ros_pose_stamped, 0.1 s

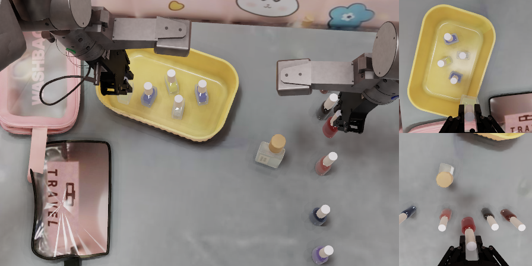R 457 -169 136, 1 10 -100, 100 1 1, 16. L 472 184 156, 1 -23 -97, -100 -6 0, 15. Camera 147 30 966, 30 3 -95, 10 -99 0
right_pose: {position: {x: 0.4566, y: -0.1694, z: 0.1364}, orientation: {x: -0.702, y: -0.711, z: -0.038, w: 0.029}}
right_gripper: {position: 0.0157}
left_pose: {position: {x: 0.4720, y: 0.1837, z: 0.1557}, orientation: {x: 0.724, y: -0.681, z: 0.082, w: 0.079}}
left_gripper: {position: 0.0155}

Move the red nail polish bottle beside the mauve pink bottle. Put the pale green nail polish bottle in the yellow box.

right_pose: {position: {x: 0.4556, y: -0.1723, z: 0.1160}, orientation: {x: -0.705, y: -0.707, z: -0.038, w: 0.036}}
right_gripper: {position: 0.0055}
left_pose: {position: {x: 0.5060, y: 0.1821, z: 0.1522}, orientation: {x: 0.764, y: -0.636, z: 0.090, w: 0.070}}
left_gripper: {position: 0.0000}
